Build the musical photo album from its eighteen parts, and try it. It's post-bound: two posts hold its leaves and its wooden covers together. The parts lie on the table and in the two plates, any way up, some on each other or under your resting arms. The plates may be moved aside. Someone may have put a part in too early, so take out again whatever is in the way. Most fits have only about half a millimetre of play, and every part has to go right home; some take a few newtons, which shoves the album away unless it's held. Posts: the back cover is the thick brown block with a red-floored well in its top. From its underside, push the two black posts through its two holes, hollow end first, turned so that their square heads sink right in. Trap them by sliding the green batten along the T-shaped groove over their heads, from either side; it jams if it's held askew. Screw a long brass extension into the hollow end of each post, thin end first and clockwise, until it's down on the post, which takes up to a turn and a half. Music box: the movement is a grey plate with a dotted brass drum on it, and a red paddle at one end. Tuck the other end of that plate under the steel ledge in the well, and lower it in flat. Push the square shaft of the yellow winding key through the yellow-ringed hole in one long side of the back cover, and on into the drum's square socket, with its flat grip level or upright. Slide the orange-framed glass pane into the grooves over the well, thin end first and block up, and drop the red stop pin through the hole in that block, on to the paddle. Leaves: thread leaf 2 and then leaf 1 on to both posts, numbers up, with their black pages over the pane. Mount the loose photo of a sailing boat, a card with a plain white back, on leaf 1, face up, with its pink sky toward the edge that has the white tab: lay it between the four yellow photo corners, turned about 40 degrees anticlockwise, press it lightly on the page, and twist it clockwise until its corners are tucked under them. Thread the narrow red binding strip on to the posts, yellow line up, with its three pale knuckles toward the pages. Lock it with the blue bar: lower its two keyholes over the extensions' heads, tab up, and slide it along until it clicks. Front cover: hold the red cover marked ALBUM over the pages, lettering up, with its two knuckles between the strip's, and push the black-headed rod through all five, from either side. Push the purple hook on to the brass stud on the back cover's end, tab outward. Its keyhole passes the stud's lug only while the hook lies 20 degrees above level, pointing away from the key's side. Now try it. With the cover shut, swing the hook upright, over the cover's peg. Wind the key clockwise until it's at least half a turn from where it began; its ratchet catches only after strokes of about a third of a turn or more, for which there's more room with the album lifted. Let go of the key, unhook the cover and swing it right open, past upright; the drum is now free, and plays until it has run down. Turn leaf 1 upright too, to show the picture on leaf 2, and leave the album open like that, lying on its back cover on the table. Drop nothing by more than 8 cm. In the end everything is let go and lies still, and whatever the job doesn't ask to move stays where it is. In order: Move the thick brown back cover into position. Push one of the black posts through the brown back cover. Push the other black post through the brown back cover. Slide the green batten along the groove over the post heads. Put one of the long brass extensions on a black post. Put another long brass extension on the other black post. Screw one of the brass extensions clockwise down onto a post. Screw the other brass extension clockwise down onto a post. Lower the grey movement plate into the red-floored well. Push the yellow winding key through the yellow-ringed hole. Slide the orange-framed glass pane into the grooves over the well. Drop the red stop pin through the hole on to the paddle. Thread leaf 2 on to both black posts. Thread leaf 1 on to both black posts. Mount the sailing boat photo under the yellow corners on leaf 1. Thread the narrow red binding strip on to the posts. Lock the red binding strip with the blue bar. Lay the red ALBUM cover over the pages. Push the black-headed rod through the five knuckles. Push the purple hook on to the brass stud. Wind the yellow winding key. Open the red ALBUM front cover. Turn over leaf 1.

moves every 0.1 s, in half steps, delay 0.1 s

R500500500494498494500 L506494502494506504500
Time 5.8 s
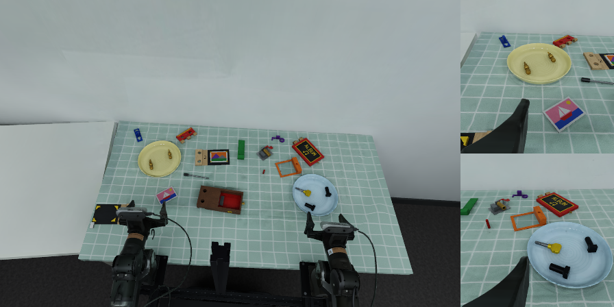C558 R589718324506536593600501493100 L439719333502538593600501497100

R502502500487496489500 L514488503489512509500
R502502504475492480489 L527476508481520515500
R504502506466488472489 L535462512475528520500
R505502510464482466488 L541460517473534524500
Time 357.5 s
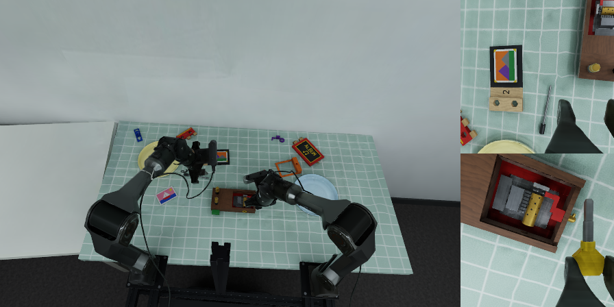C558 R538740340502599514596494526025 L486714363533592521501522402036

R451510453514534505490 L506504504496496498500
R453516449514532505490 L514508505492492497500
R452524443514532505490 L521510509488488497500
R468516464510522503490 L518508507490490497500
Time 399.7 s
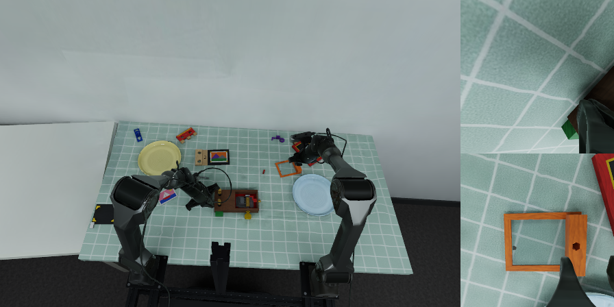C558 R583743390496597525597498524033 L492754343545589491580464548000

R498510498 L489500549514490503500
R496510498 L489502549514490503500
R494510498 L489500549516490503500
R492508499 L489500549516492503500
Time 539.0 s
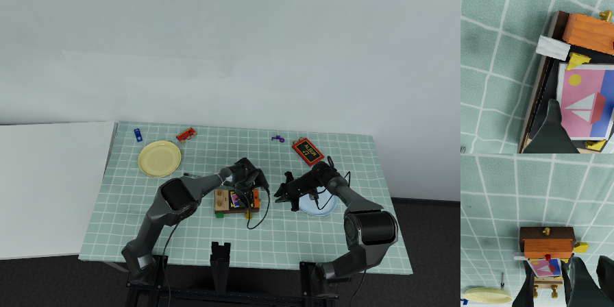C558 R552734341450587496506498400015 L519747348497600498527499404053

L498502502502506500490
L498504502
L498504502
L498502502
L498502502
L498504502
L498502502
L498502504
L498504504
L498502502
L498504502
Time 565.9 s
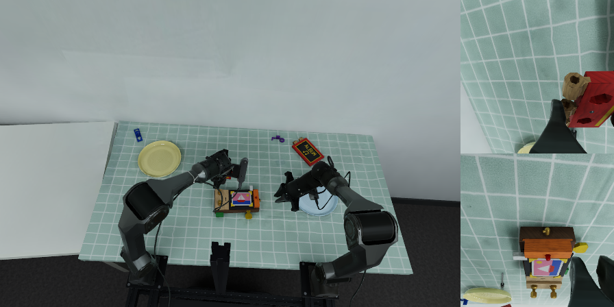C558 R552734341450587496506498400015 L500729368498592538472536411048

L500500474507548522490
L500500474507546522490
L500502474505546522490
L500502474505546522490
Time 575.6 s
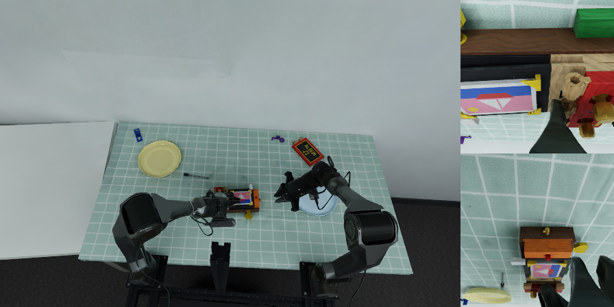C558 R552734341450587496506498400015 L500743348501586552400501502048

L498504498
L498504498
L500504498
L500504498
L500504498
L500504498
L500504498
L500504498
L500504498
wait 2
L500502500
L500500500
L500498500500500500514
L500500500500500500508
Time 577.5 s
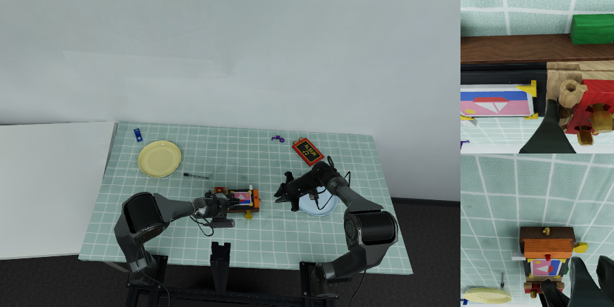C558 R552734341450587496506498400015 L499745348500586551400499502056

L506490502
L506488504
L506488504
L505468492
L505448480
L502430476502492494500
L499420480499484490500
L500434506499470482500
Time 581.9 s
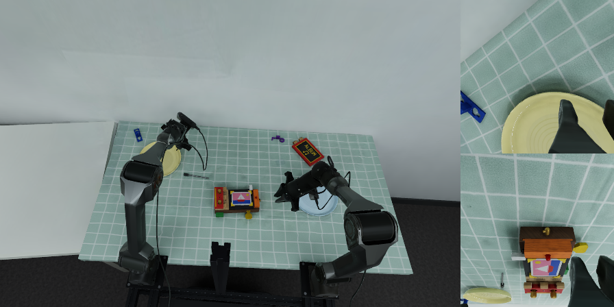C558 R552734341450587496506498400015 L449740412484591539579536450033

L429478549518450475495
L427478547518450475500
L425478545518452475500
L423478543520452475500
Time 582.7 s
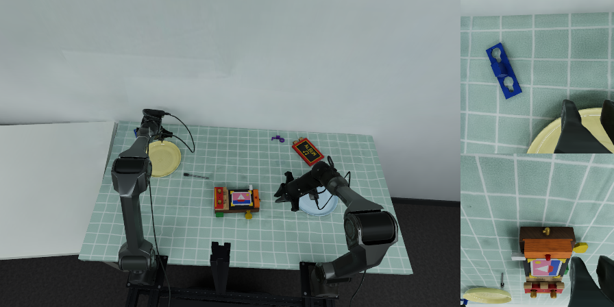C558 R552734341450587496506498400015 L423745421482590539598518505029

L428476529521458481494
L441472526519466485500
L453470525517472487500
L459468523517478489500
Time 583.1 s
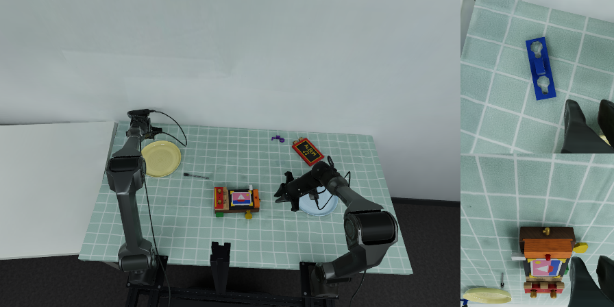C558 R552734341450587496506498400015 L413747422480590539597511523023

L465468522515480489500
L473468520514486493500
L479466519514488493500
L479468517514488493500
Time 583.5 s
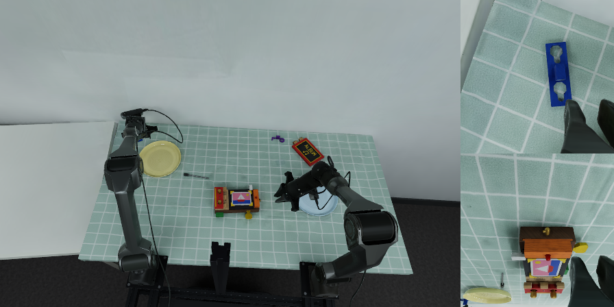C558 R552734341450587496506498400015 L408748423480590540594507532023

L479466519514488493500
L479466519514488495500
L481466519514490495500
L483464517514490497500
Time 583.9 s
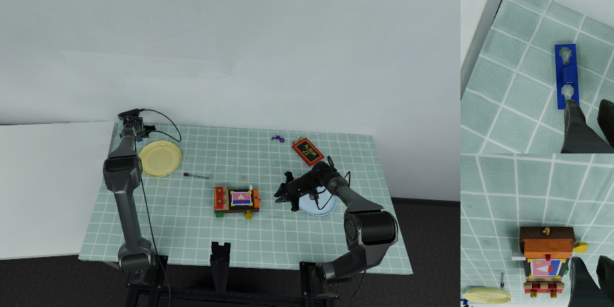C558 R552734341450587496506498400015 L406748423480590540593504536023

L483464519514492497500
L487464519512494497500
L489464517512496497500
L489464517512496497500
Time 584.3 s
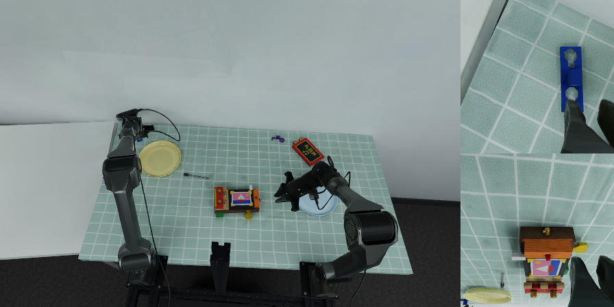C558 R552734341450587496506498400015 L405749423480589540592503539023

L491464517510496499500
L493464516510498499500
L493464516510498499500
L493464514510498499500
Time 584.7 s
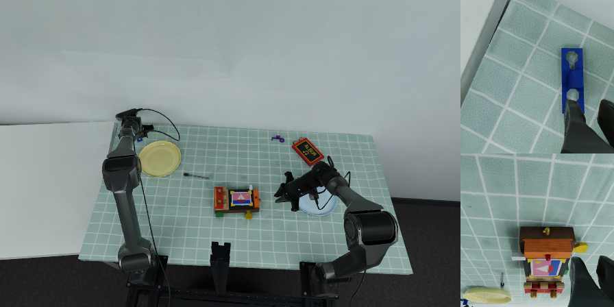C558 R552734341450587496506498400015 L405748423480589540592503540023

L493464514510498499500
L495464514510498499500
L495464514510498499500
L493464514510498499500
L493464514510498499500
L493464514510498499500
L495464514510498499500
L493464514510498499500
L495468512510498499500
L495468512508498500500
L495468512508498500500
L495468512508498500500
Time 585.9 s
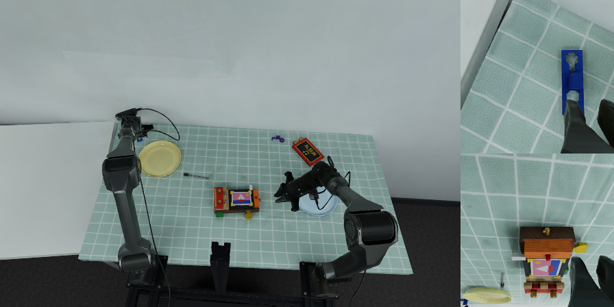C558 R552734341450587496506498400015 L405748424480589541592502540023

L497470508508498500500
L497472508508498500500
L497472508508498500500
L497472508508498500500
L497474508508498500500
L497474508506498500500
L496476506506498500500
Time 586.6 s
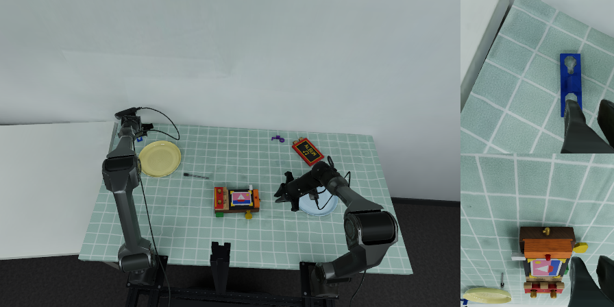C558 R552734341450587496506498400015 L404747424480589542592502540023

L496478504
L496478506
L496478506
L496478506
L496478504
L496478504
L496478506
L496478504
L496478504
L496478504
L496478506
L496478506
L496482504
L496484504
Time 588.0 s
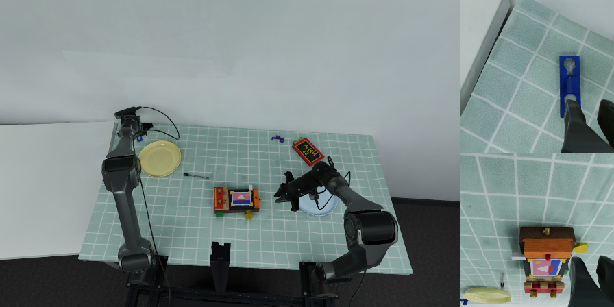C558 R552734341450587496506498400015 L404746424480588542592502540023

L498484504
L498484504
L498484504
L498484504
L498486504
L498486504
L498488504
L498490504
L498490504
L500490504
L500492504
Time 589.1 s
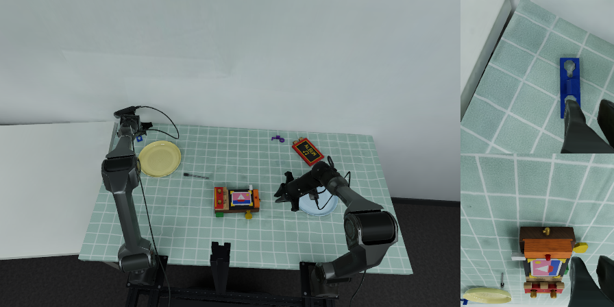C558 R552734341450587496506498400015 L404745425480588543591501541023

L500496502
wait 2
L496512506
L493522512
L493528514
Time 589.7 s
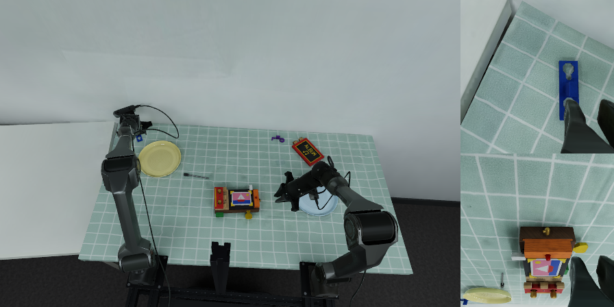C558 R552734341450587496506498400015 L404744426479587544591501541023

L493536512
L495536510
L495532510
L497524508
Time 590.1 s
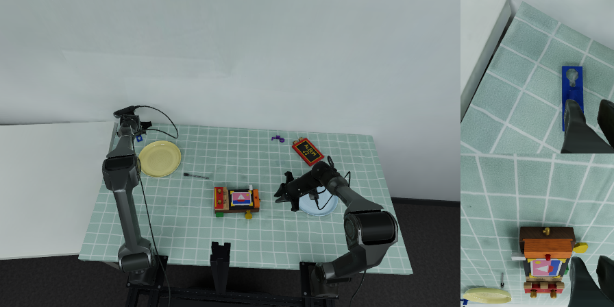C558 R552734341450587496506498400015 L402748427479587544591501541023

L497522508
L497524508
L498520506
L498520504
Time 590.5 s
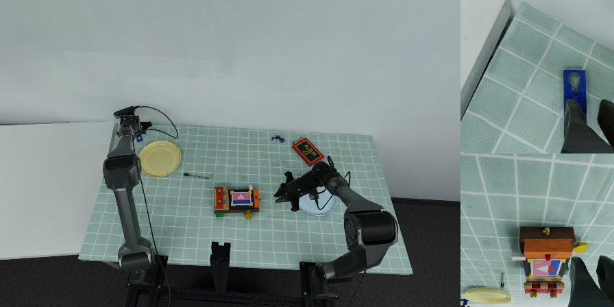C558 R552734341450587496506498400015 L402750429479587544591500542023

L498520504
L498518504
L500518504
L500516502
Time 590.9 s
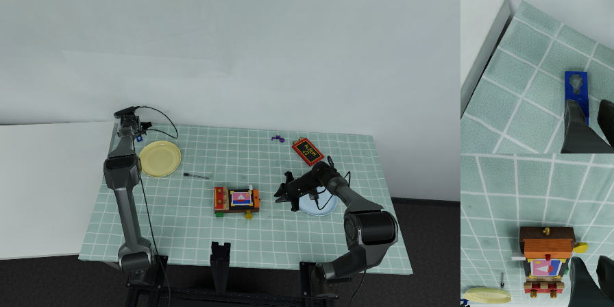C558 R552734341450587496506498400015 L401751429479587544591500542023

L500514502
L500514500
L500514500
L500514500
L500514500
L502514500
L502514500
L500514500
L502514500
L502514500
L500514500
L500514500
L500514500
L500514500
L500514500
L500512500
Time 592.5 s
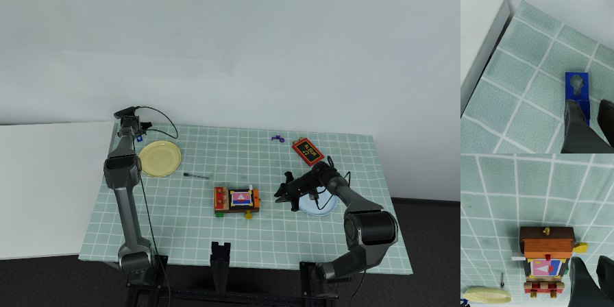C558 R552734341450587496506498400015 L401751429479587544591500542023

L502508500
hold
hold
hold
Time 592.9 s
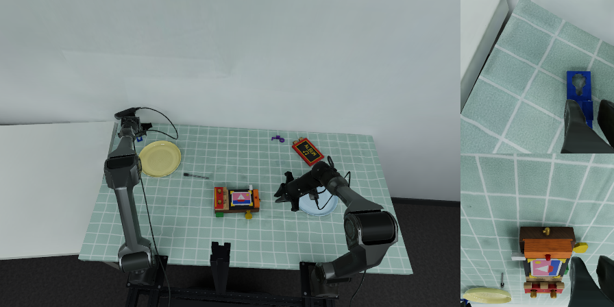C558 R552734341450587496506498400015 L401753429480588544591500541023

hold
L500500498500500502477
L500500498500502502477
L500500498500502500491
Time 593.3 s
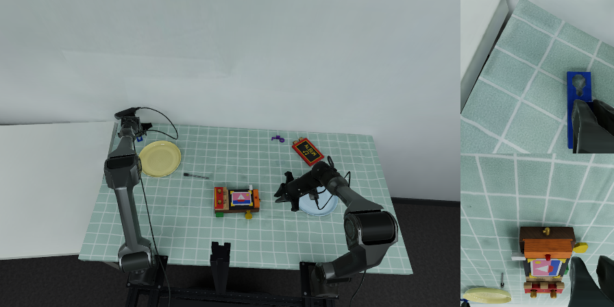C558 R552734341450587496506498400015 L401752430480587544591500541009

L502502498498500500492
L502502496498500500492
L500502496498500500492
L500502496
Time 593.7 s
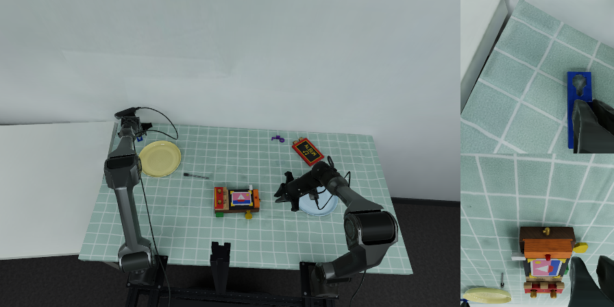C558 R552734341450587496506498400015 L401752430480587545591501541008

L500502496
L500502496
L500502496
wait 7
L502478498
L504454496
L527438490
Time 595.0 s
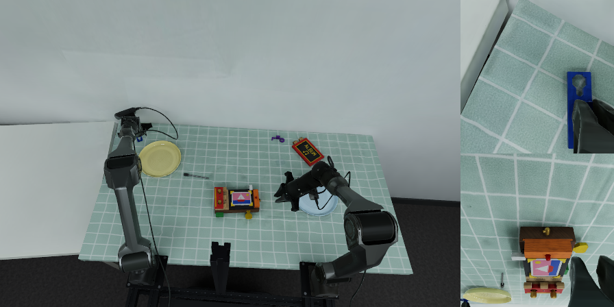C558 R552734341450587496506498400015 L401752429480588543591501541008

L554426493502502498492
L575434489502504498492
L591456482500506496492
L595474474498506496492
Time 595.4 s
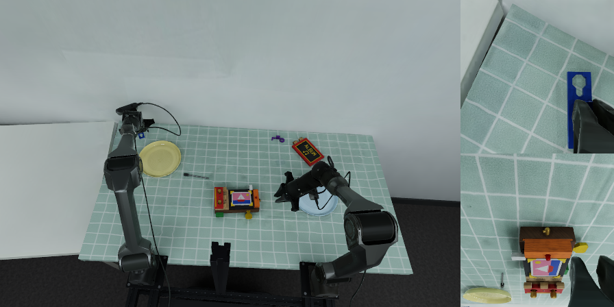C558 R552734341450587496506498400015 L408743427481588543592501540008

L567484482
L563482480498504500492
L567478476
L578474467498504500492
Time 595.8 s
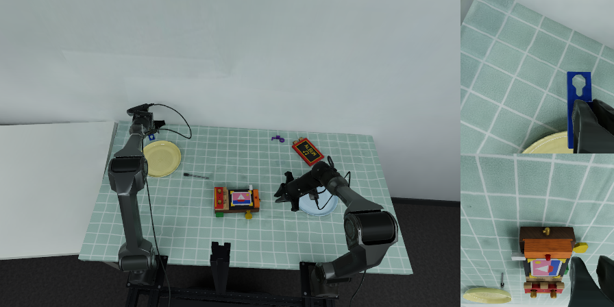C558 R552734341450587496506498400015 L420741423483590541593500537009

L563478478
L563480474500504498492
L564480468
L574480459500504500492
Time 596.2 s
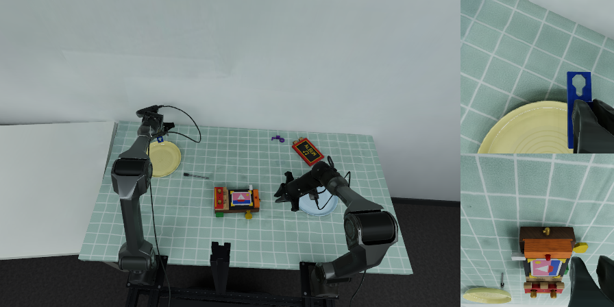C558 R552734341450587496506498400015 L431738418485590540594500535009

L560482472
L558482470500504500492
L560482462500504500492
L569482452498504500492
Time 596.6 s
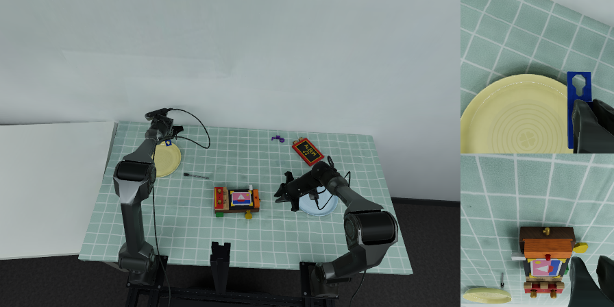C558 R552734341450587496506498400015 L442736412486591539594501533009

L556484464
L556486462500504500492
L557486456500504500492
L565484446500506502492
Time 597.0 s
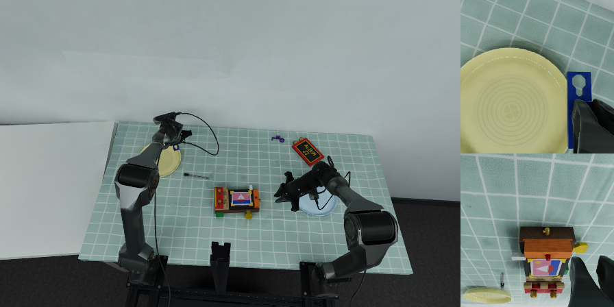C558 R552734341450587496506498400015 L450735406487592538595501531009

L552486461
L549486457500504502492
L551488451500504500492
L560488440500506500492
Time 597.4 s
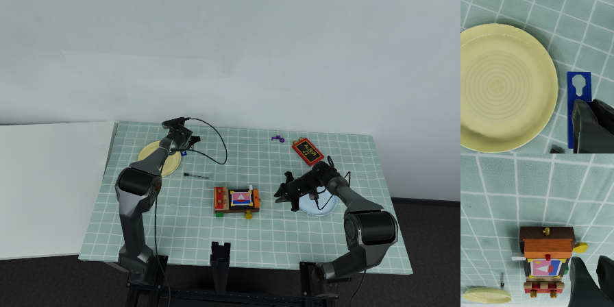C558 R552734341450587496506498400015 L459733399487592538596502528009

L547490455
L545490453502504502492
L547490447502504502492
L554490435502506502492
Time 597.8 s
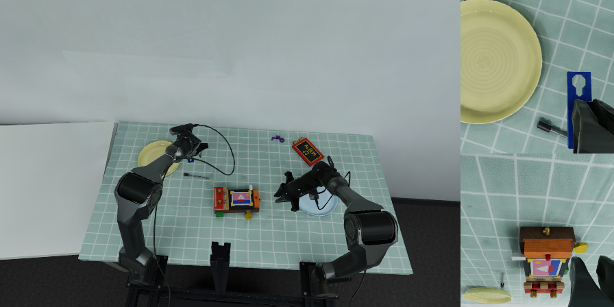C558 R552734341450587496506498400015 L467732390488592538597502525009

L541490451
L539492449502506502492
L541492443502506502492
L550492431504508502492
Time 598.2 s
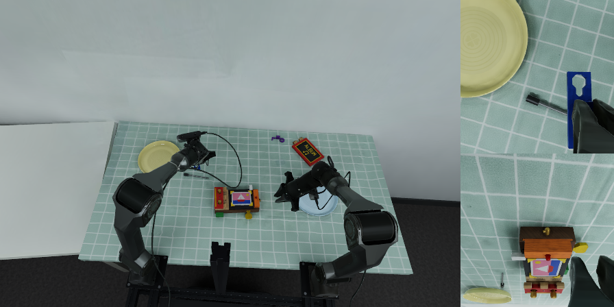C558 R552734341450587496506498400015 L474731381489592538598503521009

L537492450504504502492
L535492448504504502492
L536492442504506502492
L544494427506508502492
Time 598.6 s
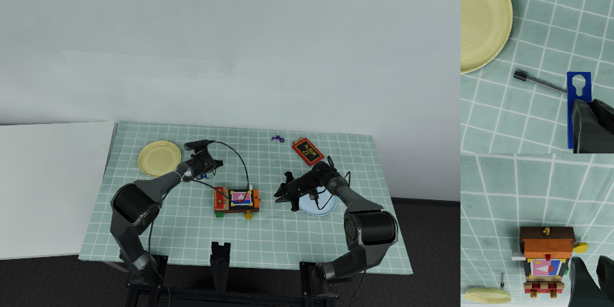C558 R552734341450587496506498400015 L481730372490591540598503518009

L533494446504506502492
L533494446506506500492
L534492442508508500492
L540494431508508500492
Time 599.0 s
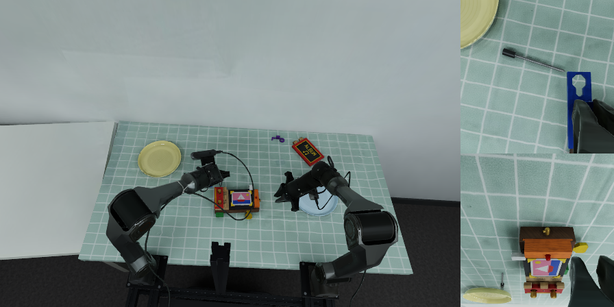C558 R552734341450587496506498400015 L488730362492590542599503513009

L529494450506506500492
L525494456506506500492
L522494461508506500492
L523494458508506500492
